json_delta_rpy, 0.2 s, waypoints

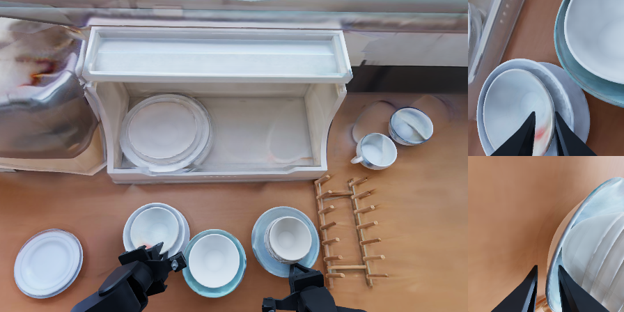R 311 -117 34, 61 8 -79, 78 13 61, 23. L 371 198 66, 57 -28 -77, -80 -40 -44, 21. Camera 306 69 782, 38 -7 -92, -5 -100 5

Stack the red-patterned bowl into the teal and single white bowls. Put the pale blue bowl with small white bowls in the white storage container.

{"right": {"position": {"x": 1.6, "y": 3.9, "z": -2.2}, "rotation": {"roll": 0.8, "pitch": -0.1, "yaw": -0.4}, "grip": 0.21}, "left": {"position": {"x": -6.6, "y": -2.4, "z": -8.9}, "rotation": {"roll": 0.6, "pitch": 1.1, "yaw": 0.5}, "grip": 0.06}}
